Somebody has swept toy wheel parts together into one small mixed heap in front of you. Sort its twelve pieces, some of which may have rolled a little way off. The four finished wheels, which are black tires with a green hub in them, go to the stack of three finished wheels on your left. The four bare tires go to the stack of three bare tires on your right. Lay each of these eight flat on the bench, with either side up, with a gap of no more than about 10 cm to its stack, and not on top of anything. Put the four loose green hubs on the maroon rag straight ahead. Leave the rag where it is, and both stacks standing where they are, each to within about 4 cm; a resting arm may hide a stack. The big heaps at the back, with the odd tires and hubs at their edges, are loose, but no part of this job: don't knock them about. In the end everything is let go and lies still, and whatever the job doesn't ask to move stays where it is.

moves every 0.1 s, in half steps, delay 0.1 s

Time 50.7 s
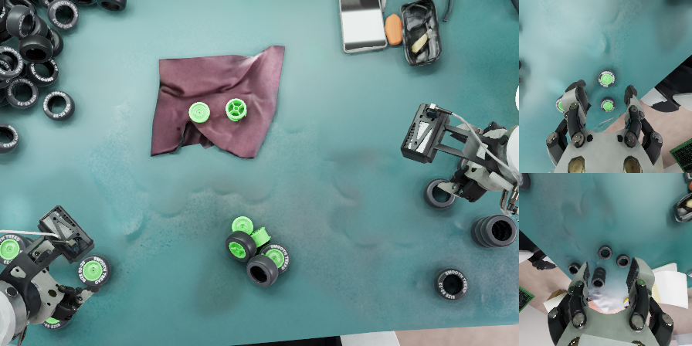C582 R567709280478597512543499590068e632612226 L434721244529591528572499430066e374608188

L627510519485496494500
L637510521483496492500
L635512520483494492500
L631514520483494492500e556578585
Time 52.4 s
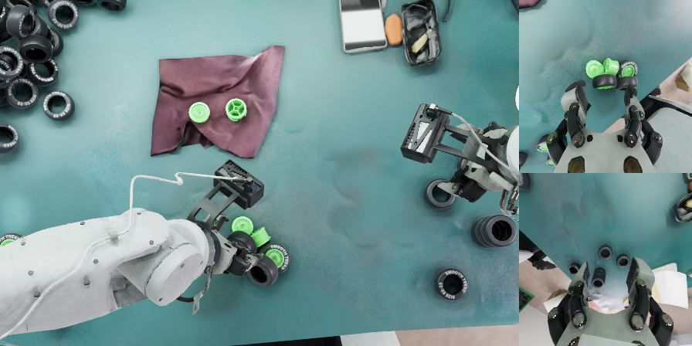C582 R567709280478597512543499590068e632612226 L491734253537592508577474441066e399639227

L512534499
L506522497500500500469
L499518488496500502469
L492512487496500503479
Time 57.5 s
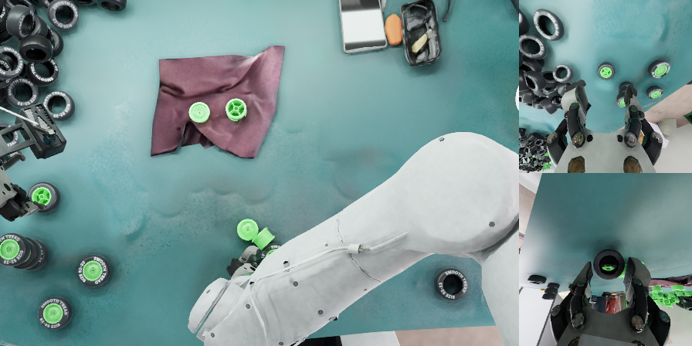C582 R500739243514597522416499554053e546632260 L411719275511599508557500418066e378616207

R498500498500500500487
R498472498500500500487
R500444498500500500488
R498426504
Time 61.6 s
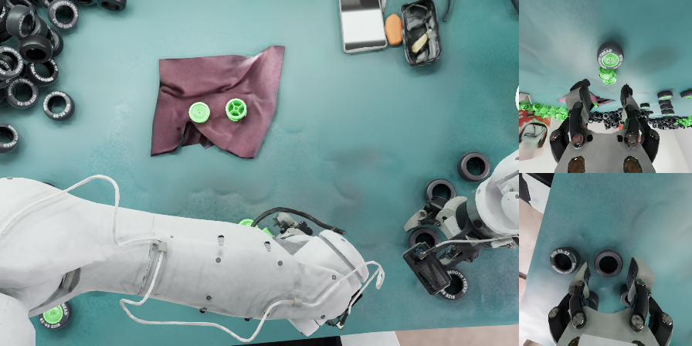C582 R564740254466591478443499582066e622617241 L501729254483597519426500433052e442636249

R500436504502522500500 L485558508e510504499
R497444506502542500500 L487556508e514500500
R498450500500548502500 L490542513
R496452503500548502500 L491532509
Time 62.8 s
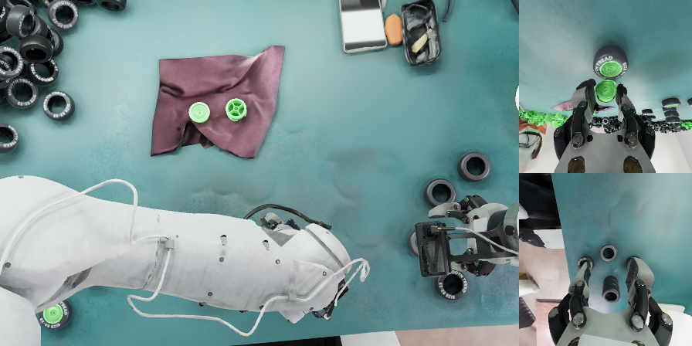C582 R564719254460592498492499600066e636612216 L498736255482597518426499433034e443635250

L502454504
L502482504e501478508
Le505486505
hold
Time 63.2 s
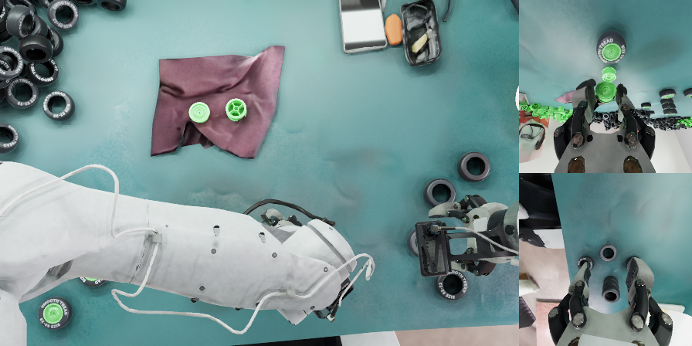C582 R564719254460592497492499600066e636612216 L498729256483597519426500433034e441629252

hold
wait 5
L490500529495482493490
L479498558488466486490
L467494587488454482490
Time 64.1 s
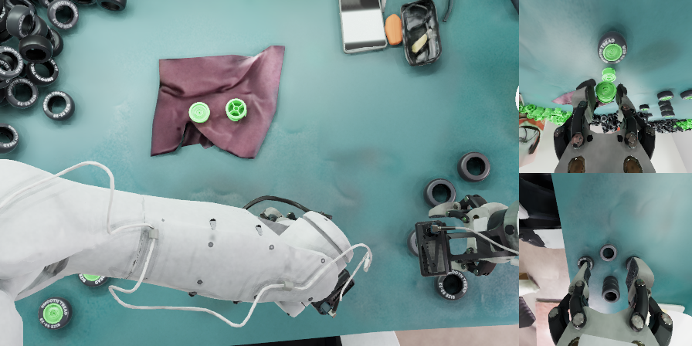C582 R564719254460592497492499600066e636612216 L497729258485598514431499428034e439628252

L470494585488450480490
L470494581489448478490
L470496579489448476490
L471498573491450475490
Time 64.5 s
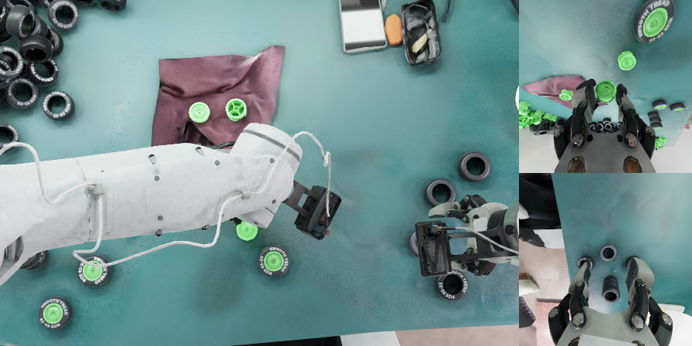C582 R564719254460592497492499600066e636612216 L492728273497600501459500409034e429627251

L471498571495450475490
L473496569497448475490
L473496569497448473490
L471498569499450474490e461524473
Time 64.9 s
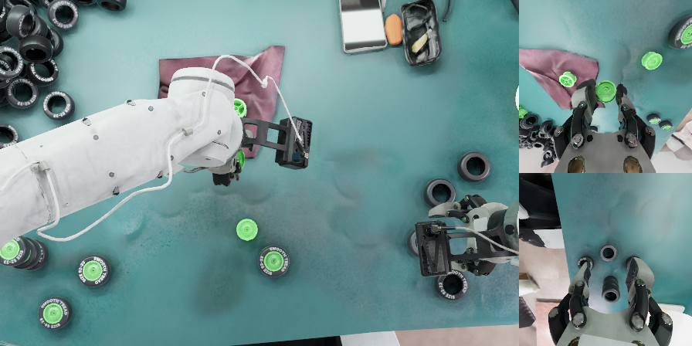C582 R564719254460592497492499600066e636612216 L488727287516599499493500400034e421628248

L469500569503450474490e463528471
L472500567505450474490
L470498567505450474490
L469498571507450475490
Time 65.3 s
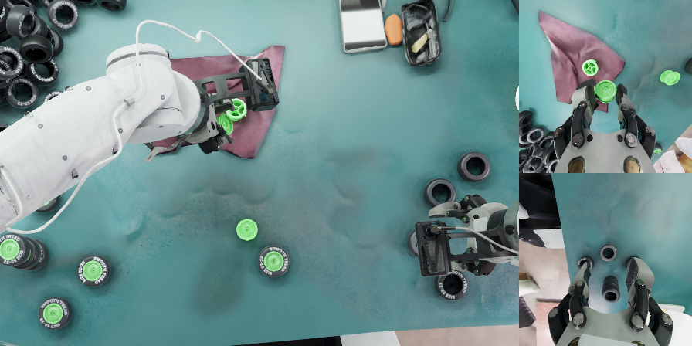C582 R564719254460592497492499600066e636612216 L484726301533594510528501404034e414633243

L467500571511450477490
L467508573513450477490
L467516573513450477490
L468542563514454482490
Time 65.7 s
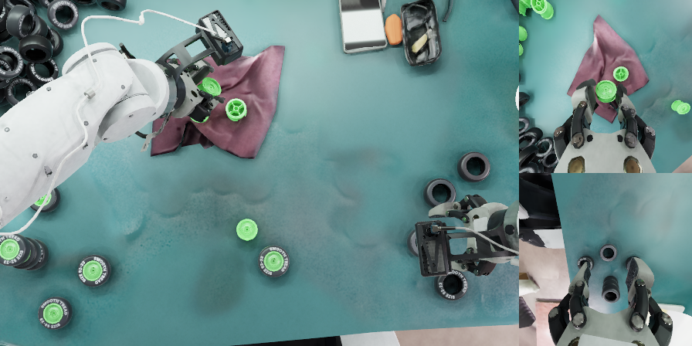C582 R564719254460592497492499600066e636612216 L479726316542585531559501419034e412637239

L474562551514458486490e529560475
L487566521507476493490e534552482
L494556501500490496490
L496528498498498500517
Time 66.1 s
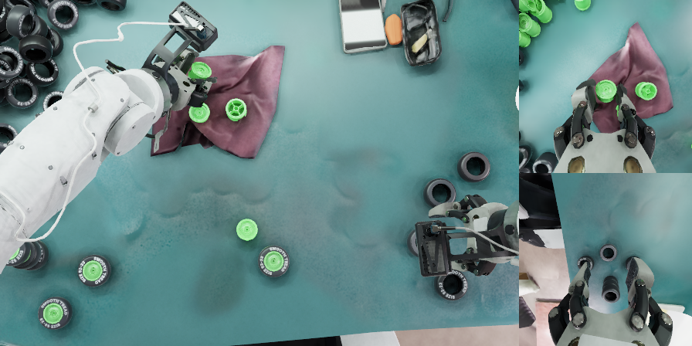C582 R564719254460592497492499600066e636612216 L475736325540578547576501435034e416645235

L496510500498500500517
L496498500500500500513
L496494502
L499464494500502502500
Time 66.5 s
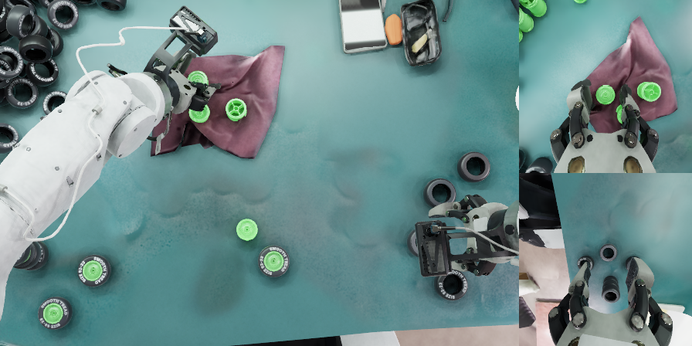C582 R564719254460592497492499600066e636612216 L476738324540579547576500435049e417646235

L501434488
L520430450493518507500
L537448412486534512500
L546476389484542518508
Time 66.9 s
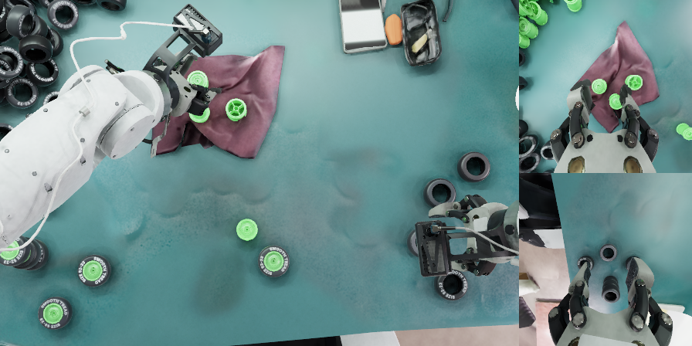C582 R564719254460592497492499600066e636612216 L478728317540582540571500429049e410642234

L544496384483544522508e491498495
L542504384485546524510e502506498
L546502389487544523506
L546504389489546525508
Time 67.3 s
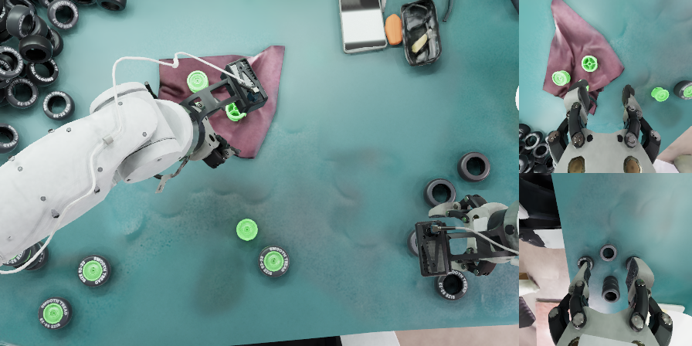C582 R564719254460592497492499600066e636612216 L486727294535592518546501411059e408640234

L544504388491548525505
L544504388493548527505
L544504386495546528500
L548504385499546526500e553522514
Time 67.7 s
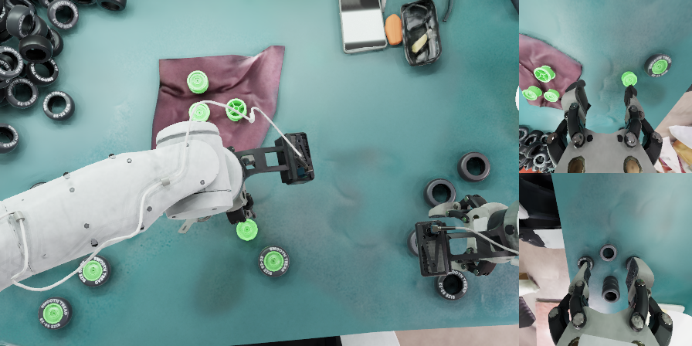C582 R564719254460592497492499600066e636612216 L494728271520598503514500401066e414640238

L546504385501544526500e561524513
L543504392500536520500
L535504410500530516500
L516504452501516510500
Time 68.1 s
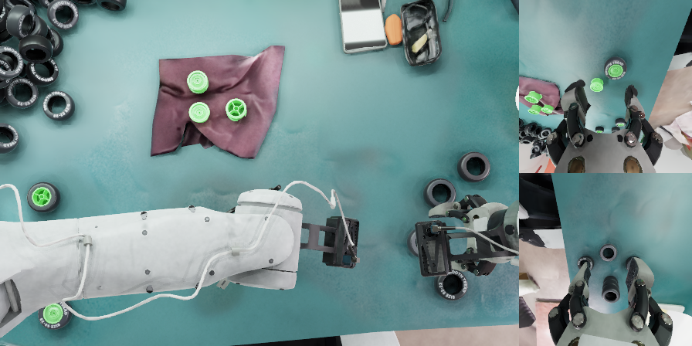C582 R564719254460592497492499600066e636612216 L502729250503600500487500401067e425644241

L508502481500506502500e515494508
Le503492506
hold
hold
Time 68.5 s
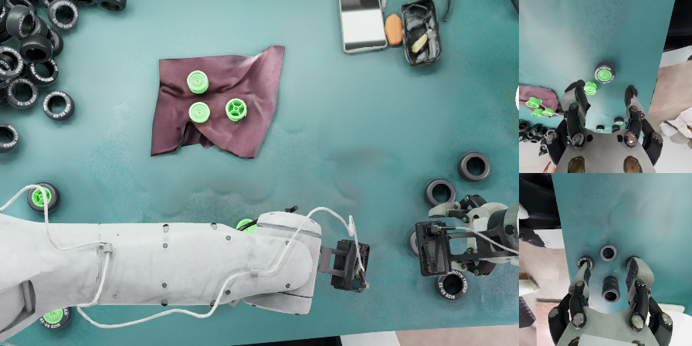C582 R564719254460592497492499600066e636612216 L504729245501600500482500402067e428644242

hold
L500526502
L500550504
L496562500
L496560498e520510498
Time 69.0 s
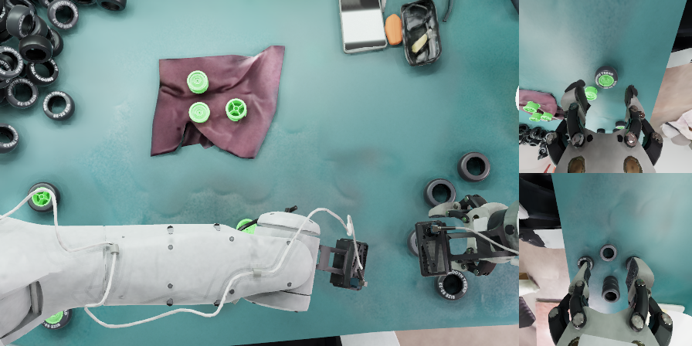C582 R564719254460592497492499600066e636612216 L504735246501600500482501402067e430645242

L498548498e520504502
L496534502
L498518502500498502468
L498510500500500502468
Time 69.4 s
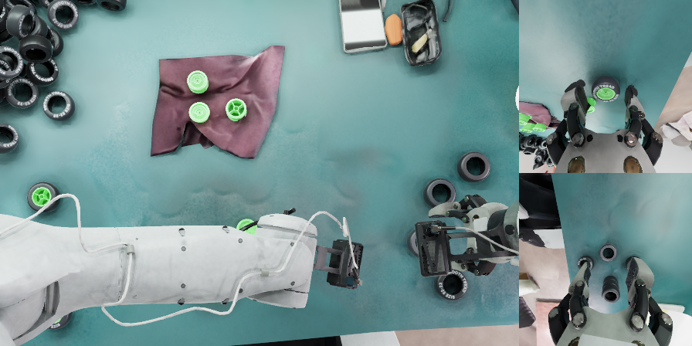C582 R564719254460592497492499600066e636612216 L504743246501600500482500402062e432647241

L498502498500500500479
L498500498500500500484
L498474498500500500485
L498446500500500500485
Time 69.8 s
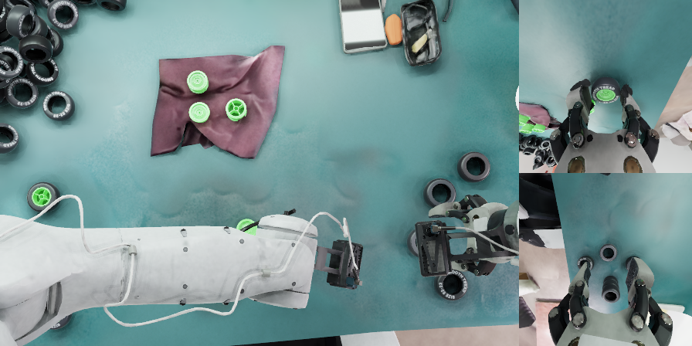C582 R564719254460592497492499600066e636612216 L504743246500600500482500402051e433646242

L502428504e487460525
L501424506e489454527
L499454508
L499484506
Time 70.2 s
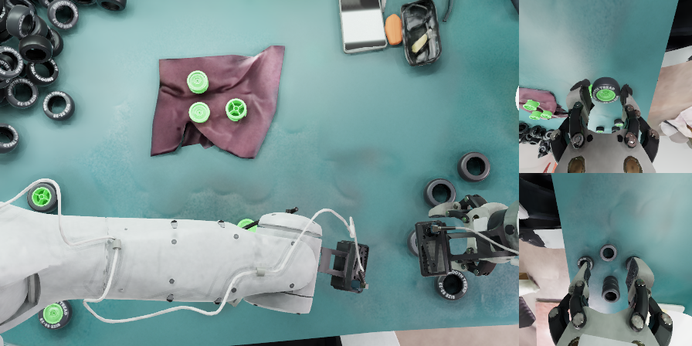C582 R564719254460592497492499600066e636612216 L504731245500600500482500402051e430641245

hold
hold
L462498512500484500490
L425498519500470500490
L392498527500456502490
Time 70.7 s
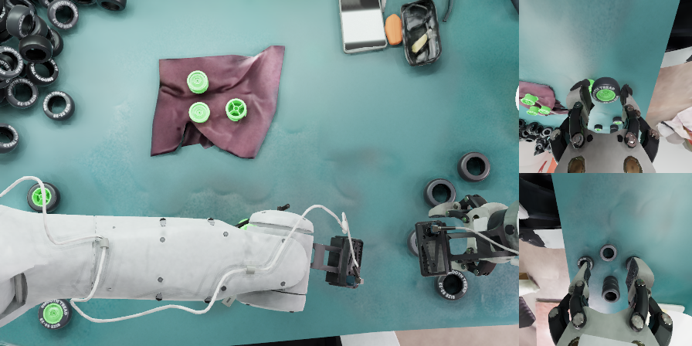C582 R564719254460592497492499600066e636612216 L499730247500600500488500401051e425639244

L380496528500446500490
L378496527500442500490
L380496524500442500490
R464506502500504496500 L386496524500442498490
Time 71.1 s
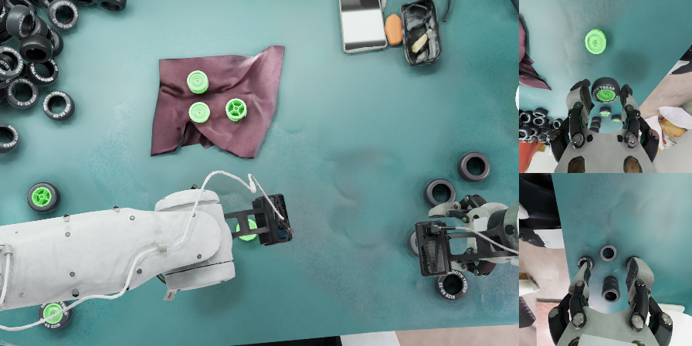C582 R564719254460592497492499600066e635612218 L476729252500600500526501403051e406635236

R427510505501506490500 L386496526500442500490
R387512498500506486496 L386496526500442500490
R371516498500508482500 L386496526500442500490
R364516496498506480492 L378502527500442500490
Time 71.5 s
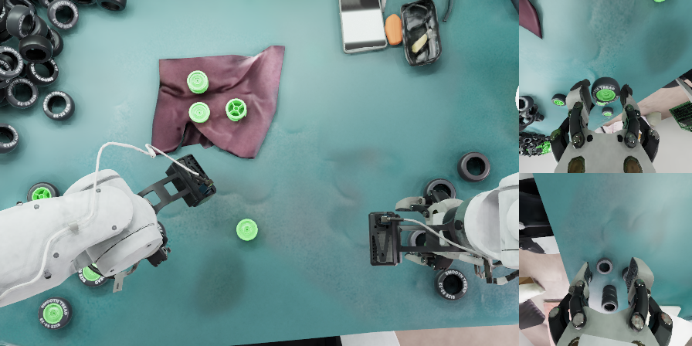C582 R549721257468595502501498600064e626612234 L454728257500600500562500422051e392630224

R363516498497508477494e369558613 L373508531502442500490
R363518503499510478491e360568592 L388538527502448502490
R357518501496512479494 L409564521500454502490
R359518501496512479500 L451566506498474502490
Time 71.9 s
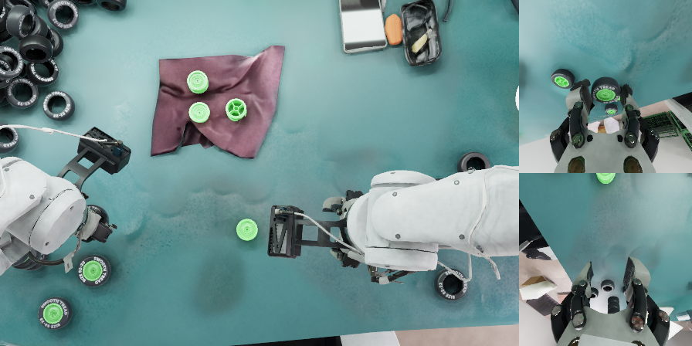C582 R524725258485599503509499600054e599621257 L432733263500600501587500451051e385627215

R360516507498512482500 L482554502500492502490e513534495
R378514505498510486500e364552508 L502530498500500500516e508524497
R395512505497508488500e384544494 L500512496500498498516
R441510501499506494500 L500502502500500498513
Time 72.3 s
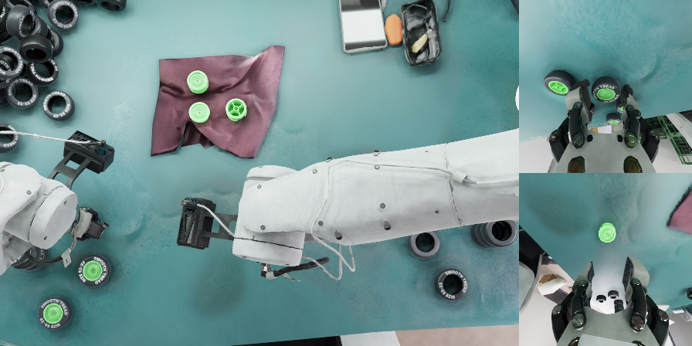C582 R499727259499600501516499599053e571630263 L427741264499600500590501457058e386632214

R476504499
hold
hold
hold
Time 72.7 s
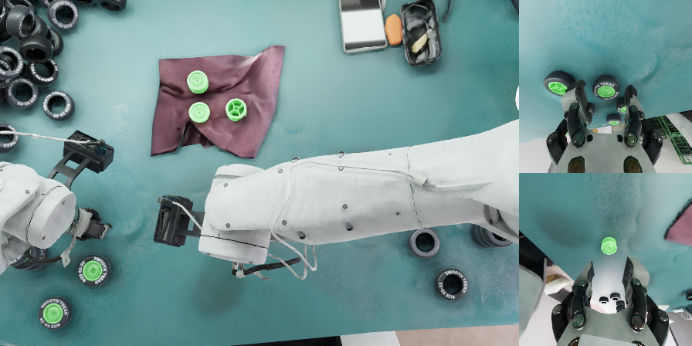C582 R494728259500600501518499598053e564633262 L427742264500600500590500457066e386631213

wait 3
R498524500 L498460500502502498500
R498548502 L494420499504504498500
R500558498 L467390504521514490500
R500556498 L445380503532522484500
R498544498 L424398495530520486500
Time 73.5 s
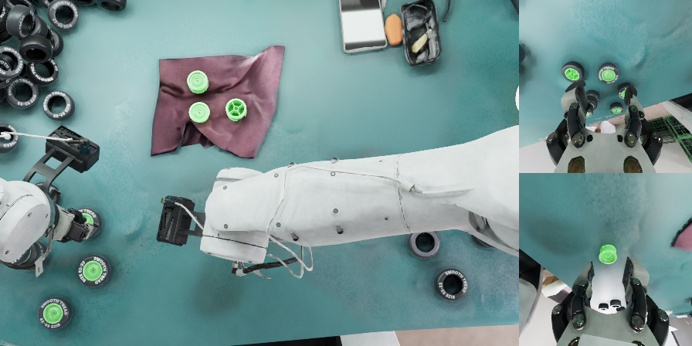C582 R493737260500600501518499598053e562637261 L424726264506599509587499450066e380622206

R500534496 L428418495526518485500
R500518498500498500466 L454458496513508494500
R500508498498498500466 L480486500
R498500500500498500478 L504498500
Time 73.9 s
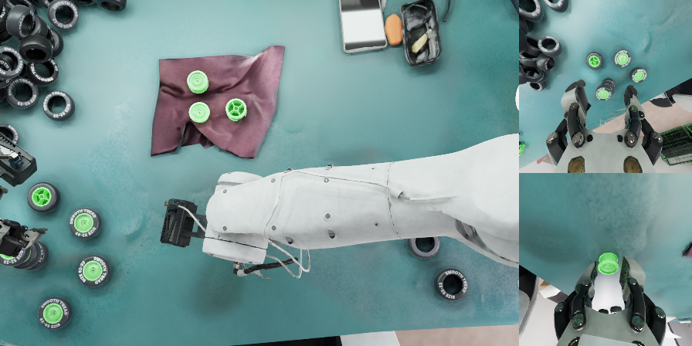C582 R493742260501600501518499598037e560640259 L412713263515597521582500443066e374609189

R498498500500500500487
R498470498500500502487
R498442498500500502487
R500426504
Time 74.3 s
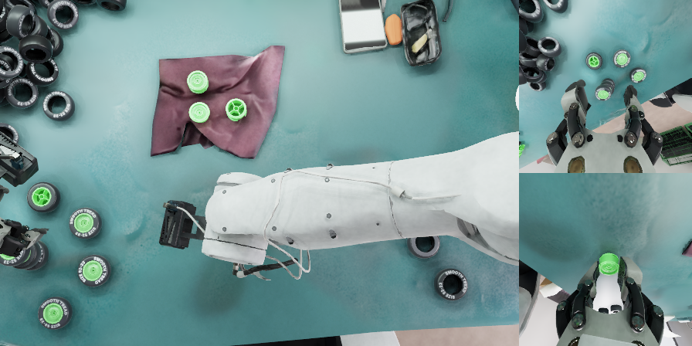C582 R493739259500600501518499598033e561639260 L413713263515597521582500442066e374609189

R499424506e521472513
R500454504e513488506
R498484502
hold
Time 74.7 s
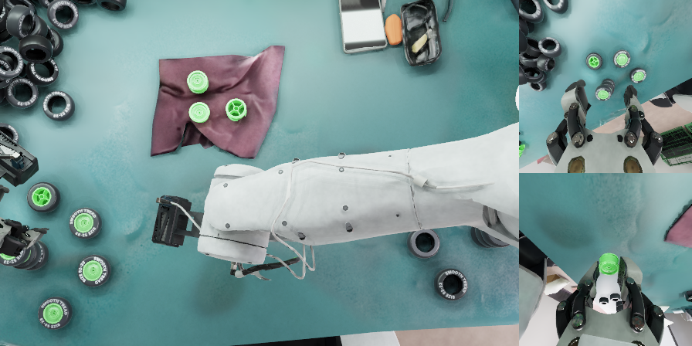C582 R493728259500600501518499598033e564634262 L413713263515597522582501442066e374609189

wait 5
R498496534502508504490
R494494566503516510490
R492494602506528521490
R492492616507534525490
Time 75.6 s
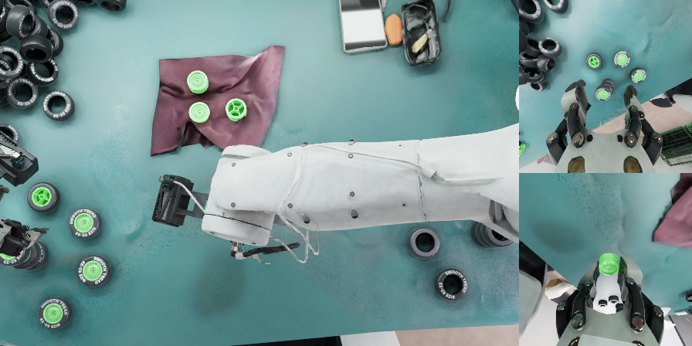C582 R492727268494600503525499597033e567634262 L413713263515597522582501442066e374609189

R495494622509540525490
R492494620511540526490e528528487
R492494620515542526490e520534484
R492494618515542526490
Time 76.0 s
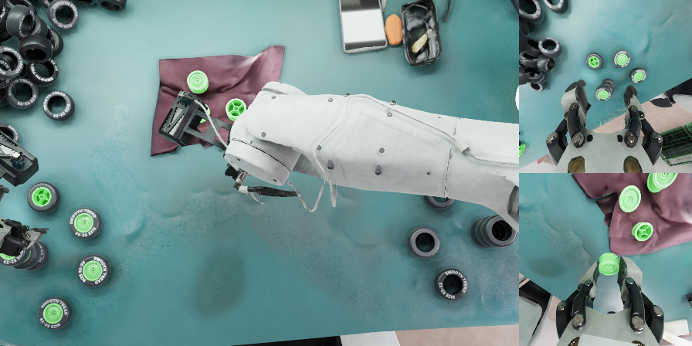C582 R490726292478597515550498586033e572637261 L413713263515597522582501442066e374609189

R492502618515540524490
R492510618517538522490
R492540586514530516490
R493566560511522511490
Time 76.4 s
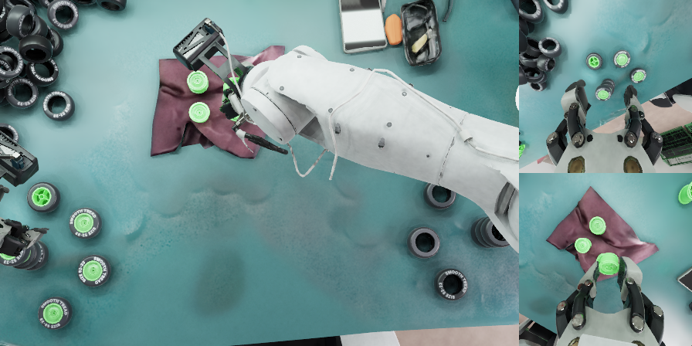C582 R489726316469589534572499569033e571642258 L413713263515597522582501442066e374609189

R495566524503512504490
R498552504e470532478
R494524497500500502518e488520486
R497508494500500502518
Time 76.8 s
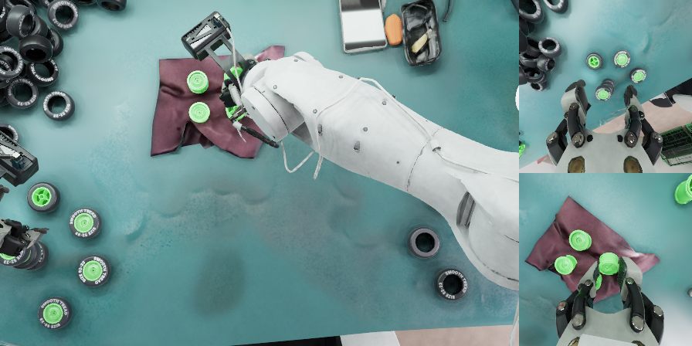C582 R488737322470587539577498564034e564648255 L413713263515597522582501442066e374609189

R496496498500500502514
R498494500
R504460500
R506428497500498500500
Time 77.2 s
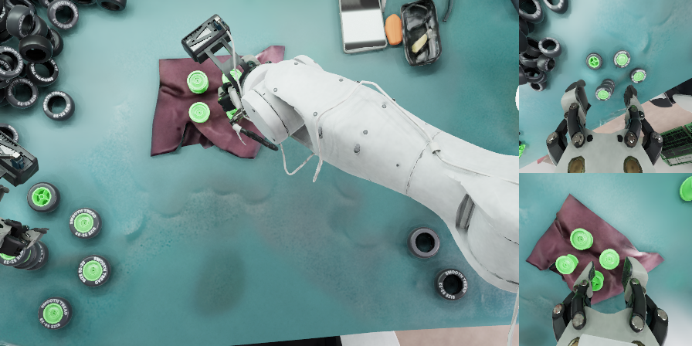C582 R488736321469587539577499564049e566648255 L413713263515597522582501442066e374609189

R538412486496492498500
R568416470493486495500
R601438464493486493500
R608458455493484491500
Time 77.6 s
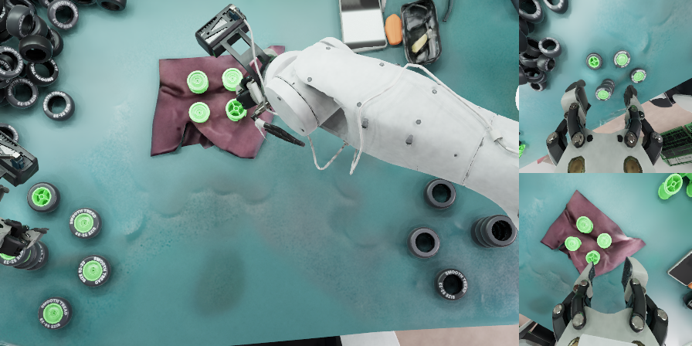C582 R498721317469589534573499568049e581642257 L413713263515597522582501442066e374609189

R615474447491482491500e605482468
R613476449491482491500e600484460
R615478449493486491500
R613476449493486491500
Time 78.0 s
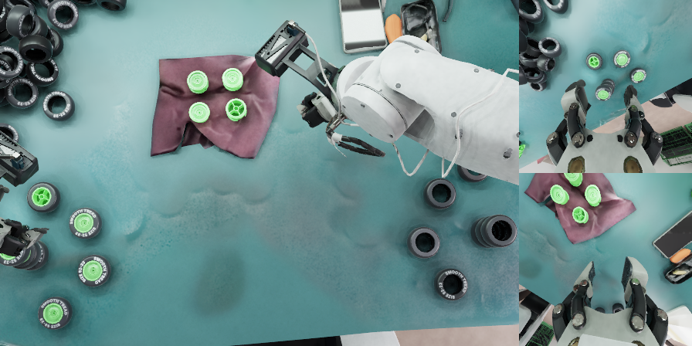C582 R521715307472593524564499576049e602636251 L413713263515597522582501442066e374609189

R600478456495488491500
R585482462495490493500
R545492477496494498500
R517498494
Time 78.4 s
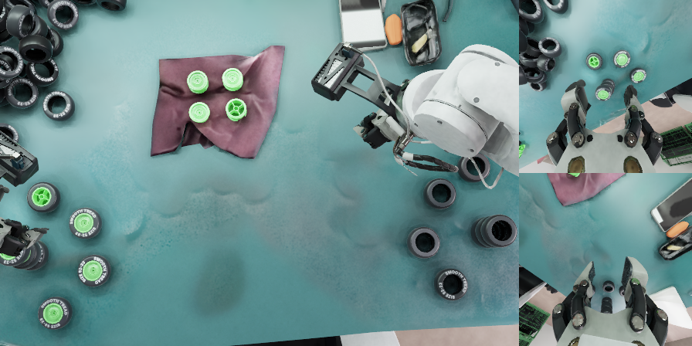C582 R539712299476595519558499581049e615631243 L413713263515597522582501442066e374609189

R496500498
hold
hold
hold
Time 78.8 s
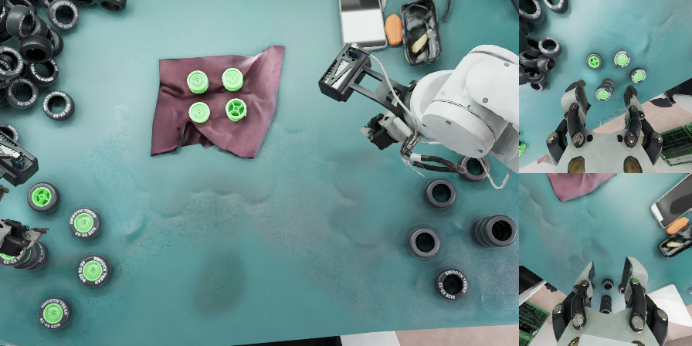C582 R541711298476595519558499581049e616630242 L413713263515597522582501442066e374609189

hold
hold
hold
hold
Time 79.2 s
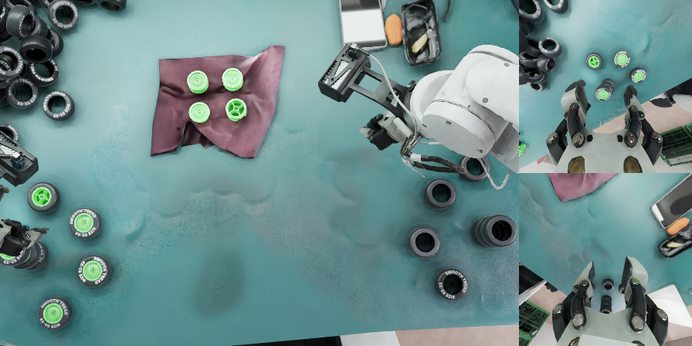C582 R540711298475595518558499581049e616630242 L413713263515597522582501442066e374609189

hold
hold
hold
hold
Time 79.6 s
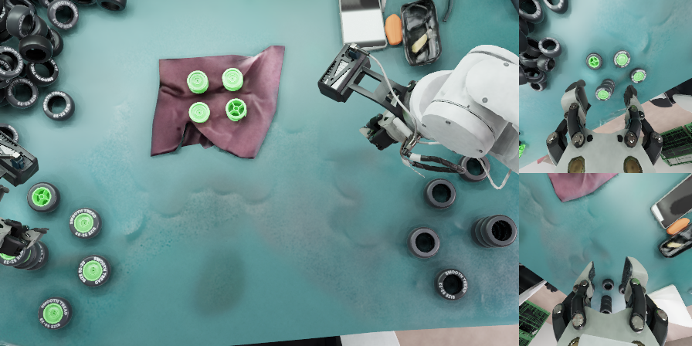C582 R540711298475595518558499581049e616630242 L413713263515597522582501442066e374609189

done
